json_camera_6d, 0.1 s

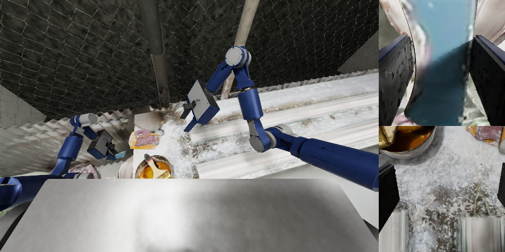R -17 -13 538, -48 61 63, -25 -79 57, 66. L -489 197 792, 19 72 67, 19 64 -74, 37. Base. Camera 720, 0 -58 -81
{"right": {"position": [-0.017, -0.013, 0.538], "rotation": [-0.841, -0.115, -0.529, -0.249, -0.786, 0.565], "gripper": 0.066}, "left": {"position": [-0.489, 0.197, 0.792], "rotation": [0.962, -0.272, 0.017, 0.194, 0.641, -0.743], "gripper": 0.037}, "base": [0.000, 0.000, 0.000]}

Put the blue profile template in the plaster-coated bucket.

{"right": {"position": [-0.017, -0.013, 0.538], "rotation": [-0.841, -0.115, -0.529, -0.248, -0.787, 0.565], "gripper": 0.066}, "left": {"position": [-0.458, 0.242, 0.838], "rotation": [0.944, -0.325, -0.050, 0.189, 0.661, -0.726], "gripper": 0.026}, "base": [0.000, 0.000, 0.001]}
